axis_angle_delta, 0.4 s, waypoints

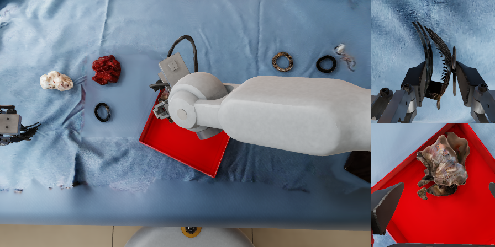R 499 33 111, 27 16 -95, 50 -86 0, 95. L 415 472 59, 0 -10 -99, -100 -3 0, 36. Camera 293 -7 856, 19 2 -98, 1 -100 -2

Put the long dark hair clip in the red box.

right position: 0.7 -1.7 -0.2; rotation: -0.56 0.57 0.60 1.0; gripper: 9.5
left position: -0.1 -1.5 0.2; rotation: 0.00 0.02 -1.00 3.2; gripper: 1.2
